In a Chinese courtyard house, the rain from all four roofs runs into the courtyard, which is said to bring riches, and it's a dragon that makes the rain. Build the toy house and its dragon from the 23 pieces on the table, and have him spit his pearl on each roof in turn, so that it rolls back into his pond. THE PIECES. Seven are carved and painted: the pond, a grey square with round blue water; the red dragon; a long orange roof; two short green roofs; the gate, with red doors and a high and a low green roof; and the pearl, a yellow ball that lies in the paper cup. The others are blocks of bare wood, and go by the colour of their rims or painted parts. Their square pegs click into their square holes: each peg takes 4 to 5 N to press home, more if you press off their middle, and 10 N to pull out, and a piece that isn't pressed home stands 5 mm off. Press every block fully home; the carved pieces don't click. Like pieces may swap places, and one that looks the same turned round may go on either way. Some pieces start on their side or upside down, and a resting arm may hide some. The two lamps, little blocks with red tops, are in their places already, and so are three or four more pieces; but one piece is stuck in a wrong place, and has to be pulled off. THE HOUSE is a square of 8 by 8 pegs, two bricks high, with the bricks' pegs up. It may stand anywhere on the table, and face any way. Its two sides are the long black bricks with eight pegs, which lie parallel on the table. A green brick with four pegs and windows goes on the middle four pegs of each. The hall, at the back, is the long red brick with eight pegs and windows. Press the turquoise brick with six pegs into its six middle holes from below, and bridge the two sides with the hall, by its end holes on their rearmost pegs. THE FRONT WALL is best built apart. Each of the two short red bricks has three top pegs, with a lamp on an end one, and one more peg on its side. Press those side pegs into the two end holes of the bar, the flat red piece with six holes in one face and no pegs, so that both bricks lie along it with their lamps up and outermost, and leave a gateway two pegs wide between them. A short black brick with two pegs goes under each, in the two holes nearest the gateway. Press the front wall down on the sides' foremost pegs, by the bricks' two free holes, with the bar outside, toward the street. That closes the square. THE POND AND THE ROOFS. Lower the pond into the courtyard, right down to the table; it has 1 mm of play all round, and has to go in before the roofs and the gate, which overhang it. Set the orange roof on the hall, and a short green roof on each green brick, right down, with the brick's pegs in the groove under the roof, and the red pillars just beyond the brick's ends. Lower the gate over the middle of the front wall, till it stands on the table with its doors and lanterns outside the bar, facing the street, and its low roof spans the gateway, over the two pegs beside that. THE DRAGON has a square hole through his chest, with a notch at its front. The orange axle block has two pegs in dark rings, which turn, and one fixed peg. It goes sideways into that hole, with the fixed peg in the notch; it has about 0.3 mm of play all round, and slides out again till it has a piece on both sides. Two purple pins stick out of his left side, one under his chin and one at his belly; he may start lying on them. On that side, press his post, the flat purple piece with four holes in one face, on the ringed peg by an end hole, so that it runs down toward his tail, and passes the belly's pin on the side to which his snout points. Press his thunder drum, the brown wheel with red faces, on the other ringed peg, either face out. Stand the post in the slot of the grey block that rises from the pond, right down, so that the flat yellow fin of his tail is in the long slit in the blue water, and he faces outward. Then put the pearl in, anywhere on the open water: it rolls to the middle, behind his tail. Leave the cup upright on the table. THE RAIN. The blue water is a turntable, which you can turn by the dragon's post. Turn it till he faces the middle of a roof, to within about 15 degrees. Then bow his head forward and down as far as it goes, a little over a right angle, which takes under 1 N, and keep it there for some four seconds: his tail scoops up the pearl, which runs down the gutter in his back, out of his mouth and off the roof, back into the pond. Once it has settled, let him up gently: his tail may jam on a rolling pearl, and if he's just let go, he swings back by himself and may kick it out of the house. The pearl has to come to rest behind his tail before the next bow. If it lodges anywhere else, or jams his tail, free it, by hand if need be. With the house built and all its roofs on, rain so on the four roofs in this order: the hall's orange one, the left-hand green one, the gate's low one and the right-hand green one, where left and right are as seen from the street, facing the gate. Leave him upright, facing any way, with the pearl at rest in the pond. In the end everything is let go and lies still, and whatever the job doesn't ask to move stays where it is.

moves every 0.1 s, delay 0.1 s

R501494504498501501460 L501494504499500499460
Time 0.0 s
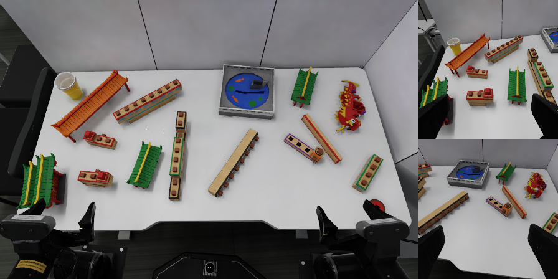C565 R571652280487548587599504513100 L421648282500548588599510495100

R501488507495501503460 L502488509497500499460
R499482524488504507466 L508485529491501496466
R497479540482507509485 L514484548487502494485
R485486557480509508494 L523495564484502492495
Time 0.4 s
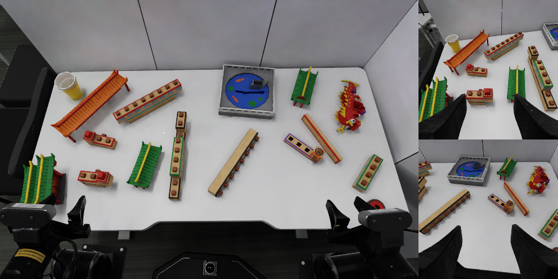C565 R570648288486561578599513508053 L423646291502560580600507493052

R473492568481509507500 L529505572483502492500
R458503569484509503500 L535518572482501493500
R448510566488508500500 L538526570483501495500
R439517556492506499500 L541531566483500497500
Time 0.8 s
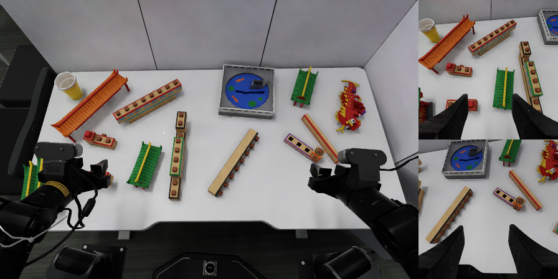C565 R560649306489575565599517497052 L433652311508575566599499490052

R433521549494504498500 L543534564483500498500
R429526540497502498500 L546535561483499499500
R427529533498501497500 L547537560483499500500
R425531526500499497500 L548536559482498501500
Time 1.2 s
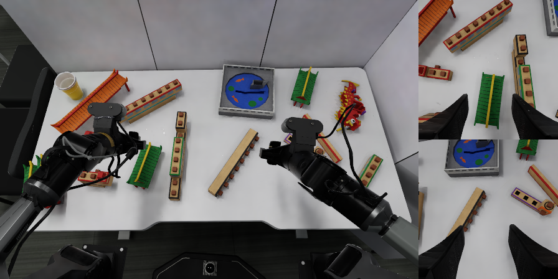C565 R535661321495581558599511493052 L450666334507589545599497490052

R424532521501499497500 L548536556481498502500
R423535515503499497500 L547542548479497503500
R423536511503499497500 L547547541479497502500
R422535507505499497500 L539547528482497502500
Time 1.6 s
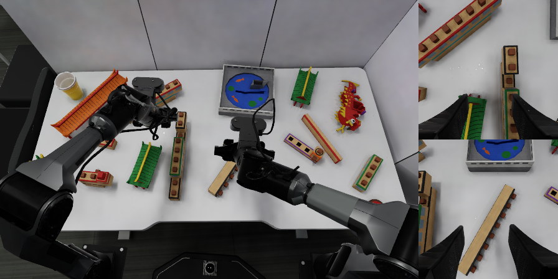C565 R509674326497581559600507495052 L465681351502597525600500492052

R423533506506499496500 L531545519485498502500
R423530505509500496500 L519533509490498501500
R427528505510502495500 L512523504493499500500
R439527505510503496500 L507511500496499500500
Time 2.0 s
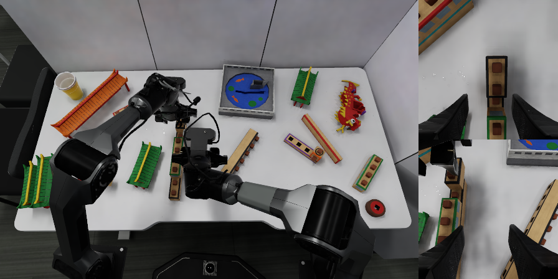C565 R485684327498577564600505497052 L471692355500599515600501493052

R452527505509503496500 L505504499
R473521507507503497500 L503500498
R487516509505503498500 L503499497
R497507508504502498500 L503499497
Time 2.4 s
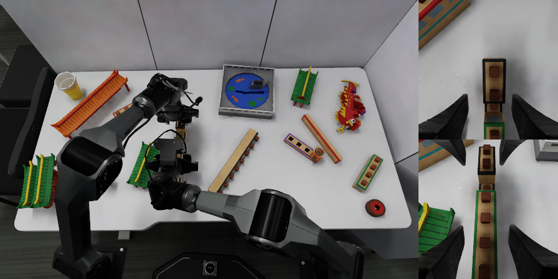C565 R471693328501573568600502496052 L471693356500599515600501493052

R501501506503502498500 L503499497
R502497505502502499500 L503499497
R503497504 L503499497
R503498504 L503499497
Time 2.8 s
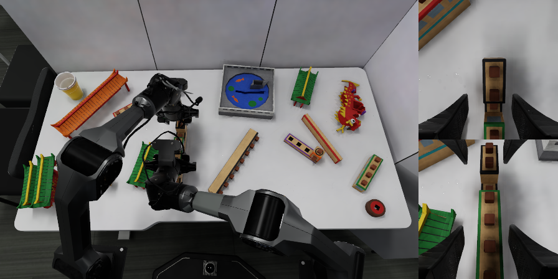C565 R471694329501572569600502496052 L471693355500599514600501493052

R503498503 L503499498
R503498503 L502500499
R503498504
R503498504
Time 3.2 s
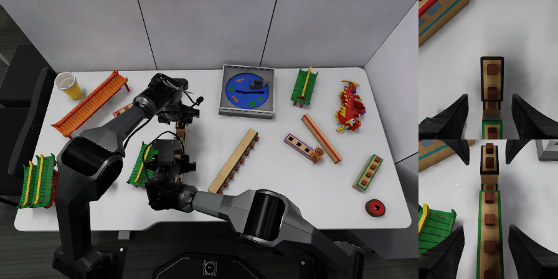C565 R471694329501572569600502496052 L472693355500599514600501494052

R503498503
R503498503
R503499503
R503498503
R503498503
R503498503
R503498503
R504498504
R503499503
R502500502
R501500502
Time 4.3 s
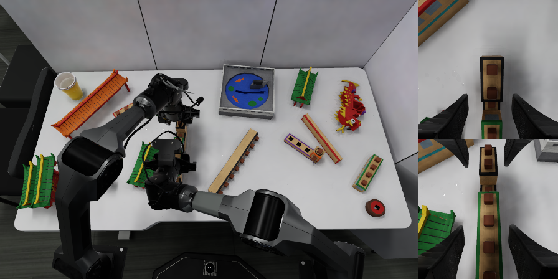C565 R471693329502572570600502495052 L472693355500599514600501494052

R501500502
R501500502
R502499502
R502499502
R501499502
R502504507 L501506501
R503509513 L501513502
R503515518 L501521503
R502518522501500500500 L501525504
R499517520 L500524504
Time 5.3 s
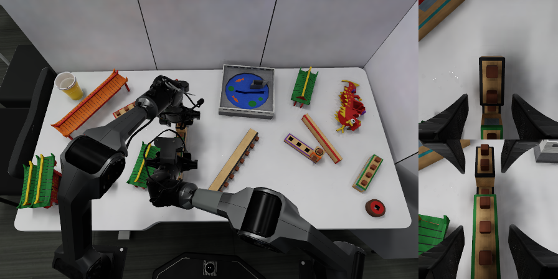C565 R473697333504571570600500494052 L472698355500599513600501494052

R497514517 L499522504
R496508510 L498514503
R496503506 L498508502
R496500503 L498504501
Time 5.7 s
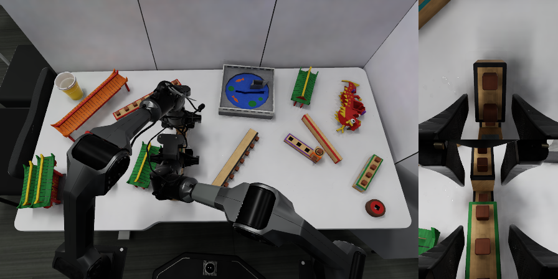C565 R473701337505571570600500494052 L473703356500599512600501494052

R496499502 L498502501
R497500502 L498502501
R497500502 L497503501
R498500501 L497502501
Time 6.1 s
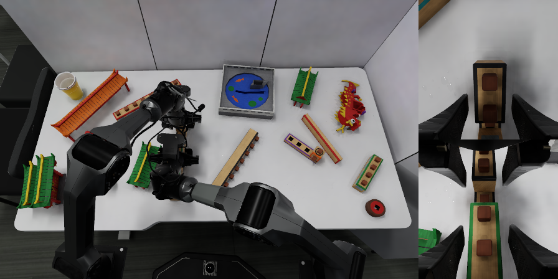C565 R473701337504571570600500494052 L473703356500599513600501494052

R498500501 L497502501
R498500501 L498503501
L498503501
L498503501
L497502501
L497503501
L498502501
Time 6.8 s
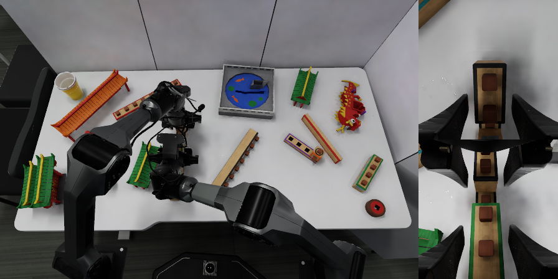C565 R472701337503571570600501495052 L473703356500599513600501494052

L498502500
L498501500
L498501500
L498501501
L498501501
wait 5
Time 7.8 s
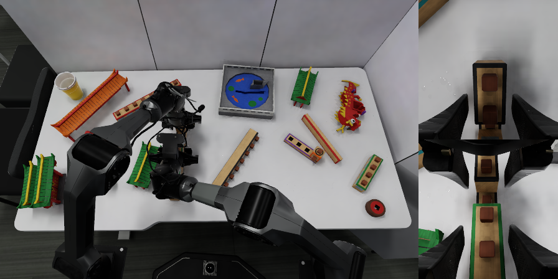C565 R472701338503571570600501495052 L473703356500599513600501494052

hold
hold
hold
R500500500500500500460 L500499500501499500460
R500500500500500500460 L500499500501499500460
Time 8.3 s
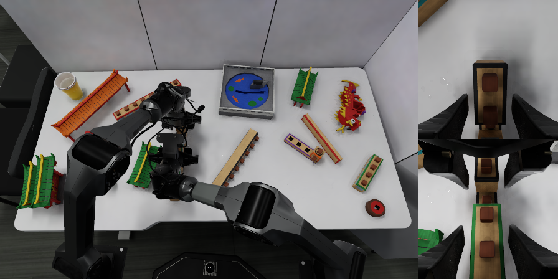C565 R472701338503571570600501495038 L473704356500599513600501494038

R500500500500500500463 L500499500500499499462
R500500500500500500469 L500499501500500500469
R500500500500500500469 L500499500500500500469
R500500500500500500470 L500499501501500500469
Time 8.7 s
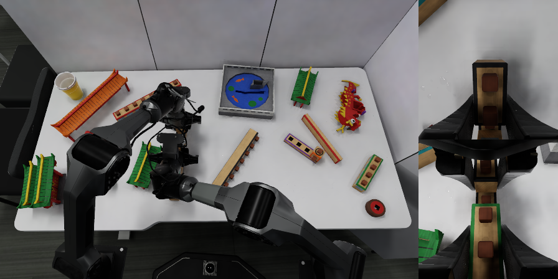C565 R472701338503571570600501495031 L473704356500599513600500494031

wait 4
R501505498499500499490 L501495502502500499490
R503511496497501499490 L502491505503500499490
R505519493495501498490 L504484508504500498490
R507527490494502497490 L505478511506500497490
R510535487492503497490 L506472515508500496490
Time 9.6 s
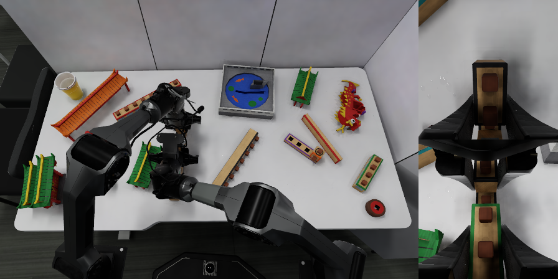C565 R472701338503571570600501495031 L473704356501599513600500494031

R513543484490503496490 L508465518510500495490
R515550480488504494490 L509459520512501495490
R519558477486505493490 L510453523514501494490
R522565474485505493490 L512446526515501493490
R525572470483506492490 L513440528517501492490
R527576469483507492490 L513436529518501492490
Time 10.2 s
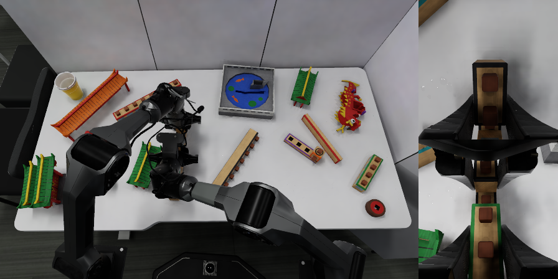C565 R472701338503572570600501494031 L473702356501599514600500494031

R528579467482507492490 L514433531519501491490
R500500500500500500490 L500500500500500500490
R500500500500500500490 L500500500500500500490
R502508496 L497509494496500502490
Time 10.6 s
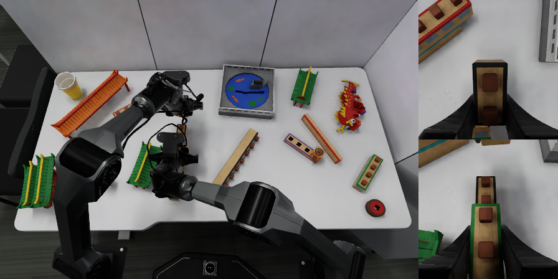C565 R472701338503572570600501494031 L475695360505597523600496494031

R502509496 L500495500
R502509496 L500492501
R502508496 L500492501
R502508496498501499521 L500492501
R502509496498500499521 L500492501
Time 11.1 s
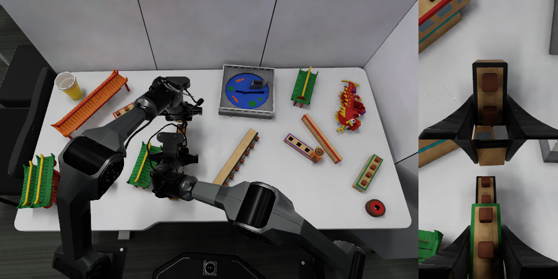C565 R472701338503572570600501494033 L475695360505597522600496494031

R501508496498500499518 L500492501
R501505496 L500493501
R502504496 L500495501
R502503496
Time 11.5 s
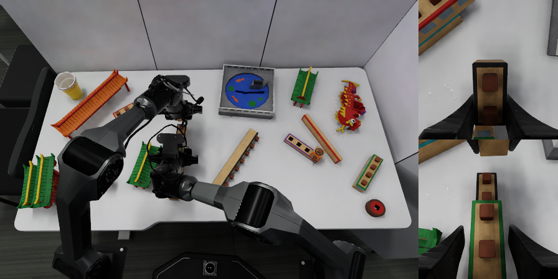C565 R472703338503572569600501495051 L475693360505597523600496494031

R502503496
R502503496 L495493499500497500490
R502503497 L491485498499493499490
R502497491 L472483492497479499490
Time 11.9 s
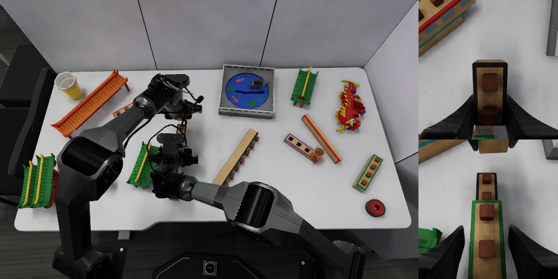C565 R472703338503572569600501495051 L474691360505597523600496497031

R501490485 L455485487495467499490
R504477479498501500500 L440494482493456499490
R505465474498500499500 L433504478491452500490
R526460481492496495500 L432515476491450500490
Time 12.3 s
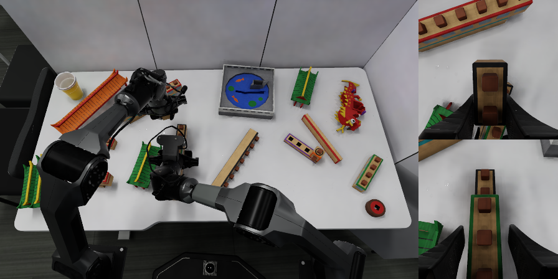C565 R472698333503574568600501494051 L458686357498598519592494539031

R545461491487492492500 L433521476492450501490
R566470501482488491500 L444534479493458501490
R578478510480485493500 L455546482494466502490
R581482508482483496500 L474547488496480501490
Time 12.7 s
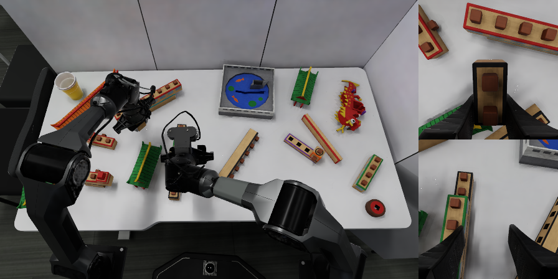C565 R491687332504584554600492506051 L438693350490599507561500579031

R579481503485482500500 L487546493498489501490
R576478495490482503500 L496537497499496501490
R574476490494482506500 L497529499
R570474485500483507500 L498519499
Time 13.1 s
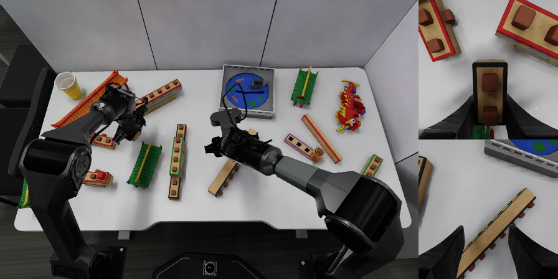C565 R519680332494591541597496524051 L436704349489599506553501585031

R568473482504485507500 L499513497
R554469482507488506500 L499510496
R541468484509490505500 L499510496
R523471489507493504500 L499510496
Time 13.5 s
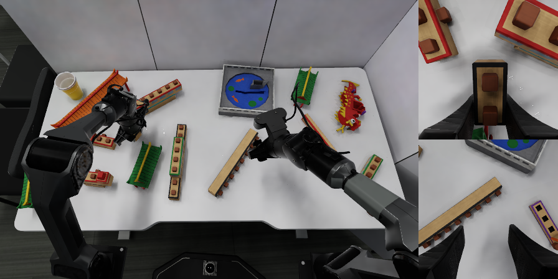C565 R540669326482588544593500538051 L436705349489599506553501585031

R510477493505496502500 L500509496
R503487496 L500509496
R501494497 L499509496
R500496498 L499510496
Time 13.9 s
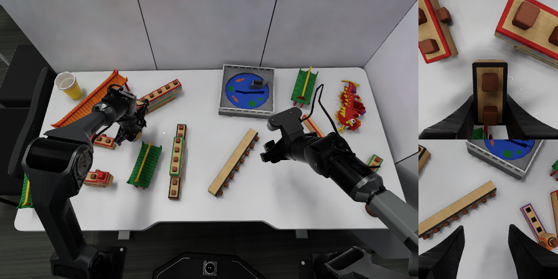C565 R542666325480586546592500540051 L436705349489599506553500585031

R500496499 L499509496
R499496499 L499509496
R499496499 L499509496
R500496499 L499510496
R500496499 L500510496
R499496499 L500508496
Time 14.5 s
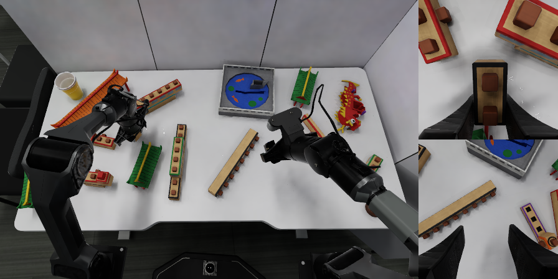C565 R542666325480586546592500540051 L435706349489599506553501585031

R500496499 L499506497
R500496499 L499506497
R499496499 L499506498
R500496499 L500506497
R500496499 L500506497
R499496499 L500506497
R499496499 L499506498
R499496499 L499505498
R499496499 L500505498
R500496499 L500504498
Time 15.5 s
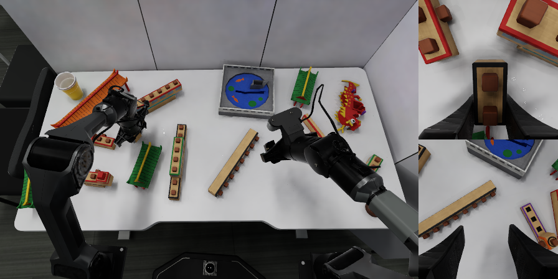C565 R542666325480586546592500540051 L435706349489599505553501585031

R500497499 L500504498
R499498499 L499504498
L500504498
L500504498
L500504498
L499504498
L499506498
L499508497
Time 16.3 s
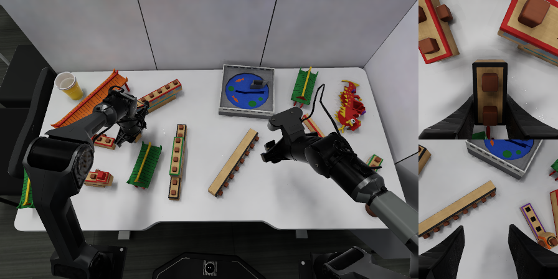C565 R542665325480586546592500540051 L435707348489599505553502585031

L499509497
L500507498
L500505499
L500503499
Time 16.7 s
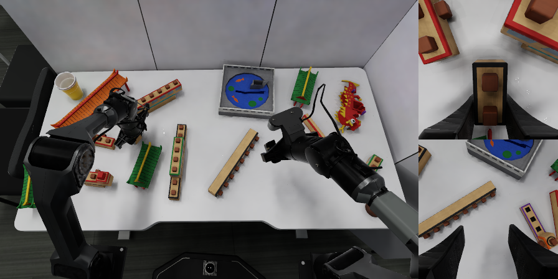C565 R542665325480586546592500540051 L435708348489599505553502585031

L500502499
L500502499
L499502499
L499502499
L500502499
L500502499
L500502499
L500502499
L500502499
L500502499
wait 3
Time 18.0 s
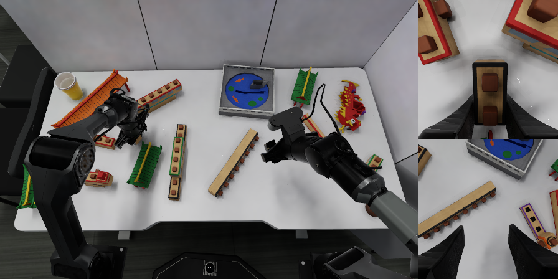C565 R542665325480586546592500540051 L435709348489599505553502585031

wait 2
L500502500
L500503500
L500506500
L499507500
L499507500
L500506500
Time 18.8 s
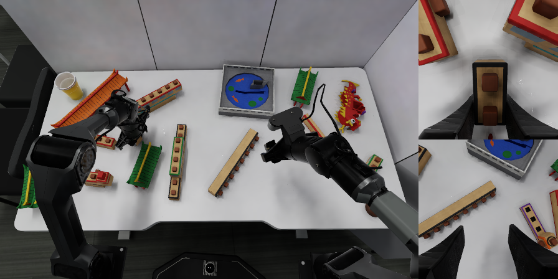C565 R542665325480586546592500540051 L435711348488599505553502584031

L499511494497500500490
L499516488494499501490
L499515489494500501490
L499514489494500501490
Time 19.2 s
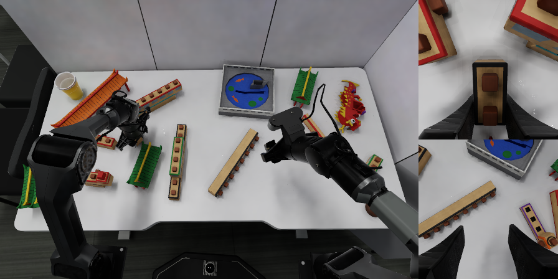C565 R542665325480586546592500540051 L435712348488599505553502585031

L499514489495500500490
L499514490495500500490
L499514490495500500490
L499514489494500500490
L499514489494500500490
L499514489495500500490
R500497501500501500540 L500507495497500500521
R500494502501502501540 L500500500500500500521
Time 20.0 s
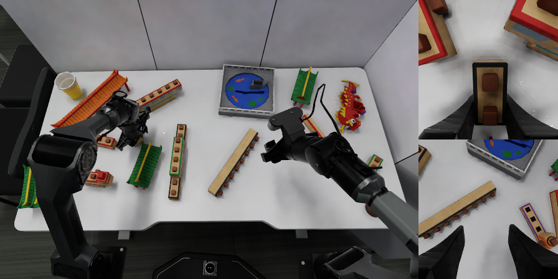C565 R542665325480586546592500540065 L435712348488599505553502585033

R498509502503505502532 L500501499500500500517
R496525502504508503513
R496545509508503502500 L501489500
R496558516511496501500 L502480499
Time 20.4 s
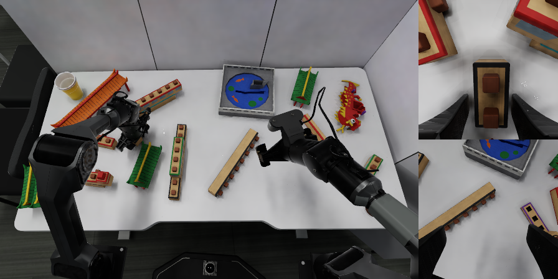C565 R542670325481584551594502533096 L435713347488599504553503585050

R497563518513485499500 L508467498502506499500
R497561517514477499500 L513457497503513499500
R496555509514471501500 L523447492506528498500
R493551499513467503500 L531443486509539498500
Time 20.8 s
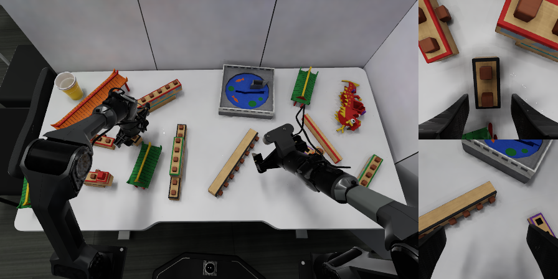C565 R542690331471576558587495549096 L437701348489599511563498578050

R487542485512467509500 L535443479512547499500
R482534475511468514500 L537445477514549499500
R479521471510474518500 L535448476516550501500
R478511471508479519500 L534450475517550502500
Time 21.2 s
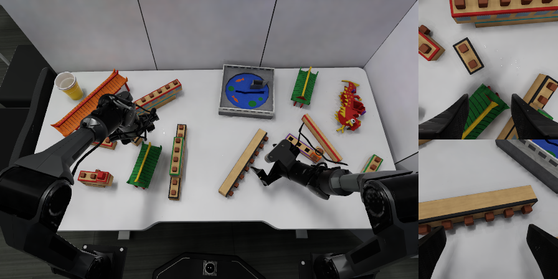C565 R539703326445565552567497574096 L447683340500596526593491534050

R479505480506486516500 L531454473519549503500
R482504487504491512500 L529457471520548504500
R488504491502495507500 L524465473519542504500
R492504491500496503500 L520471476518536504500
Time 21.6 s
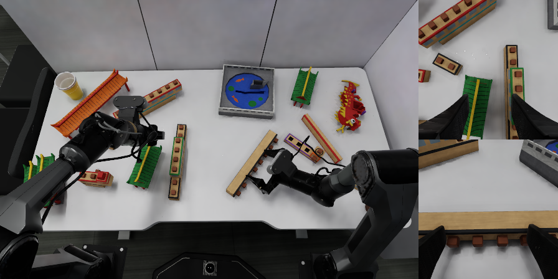C565 R534703324431552551559500580096 L455670331514590541598494480050

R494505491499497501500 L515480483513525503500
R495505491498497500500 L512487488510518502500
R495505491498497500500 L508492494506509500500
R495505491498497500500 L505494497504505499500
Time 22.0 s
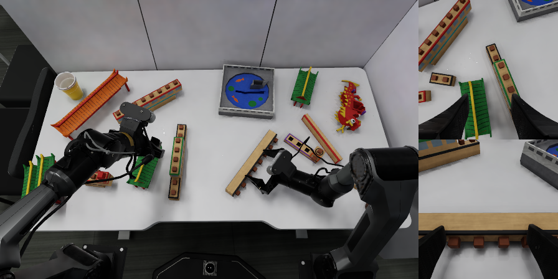C565 R534703324431552551559500581097 L457667326521586547591501458050

R495505491498497500500 L504494500502502499500
R495505491498497500500 L504494500
R495505491498497500500 L504494500
R495505491498497500500 L504494500
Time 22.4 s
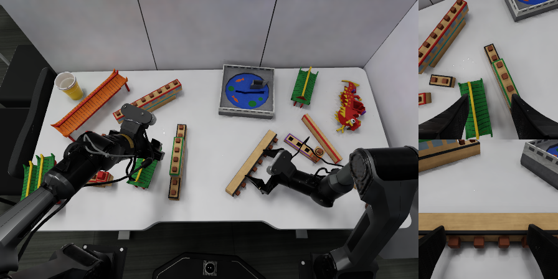C565 R534703323431552550559500581097 L458667326521586547590502457050

R496505492498498501500 L503494500
R498505493 L503494501
R498504494 L503494501
R499504494 L503494501
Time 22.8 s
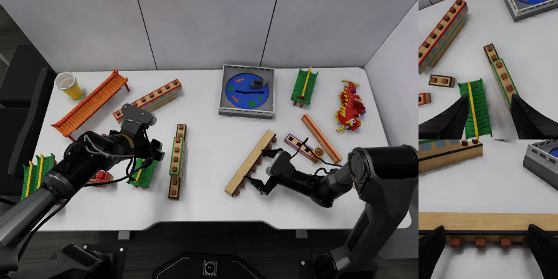C565 R533703323430550550558500582097 L458667326521586547590502457050

R500504495 L503494501
R500504495 L503494501
R500504495 L503494501
R500504495 L503494501
R500504495 L502495500
R500504495 L502495501
R500504495 L502495501
R500504495 L502496501
R500504495 L502496501
R500504495 L502495501
R500504496 L502496501
R500504496 L502496501
R500504496 L502496501
R500504496 L502496501
R500504496 L502496501
R500502497 L502496501
R499499500499499500500 L502497500
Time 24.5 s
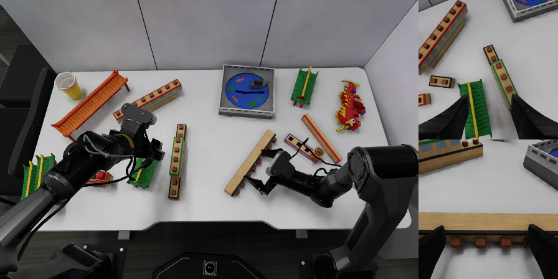C565 R533703323429550550558500582097 L458666326522585548590501457050

R499498502500499500500 L501498500
R499498502
R500499502
R500499502
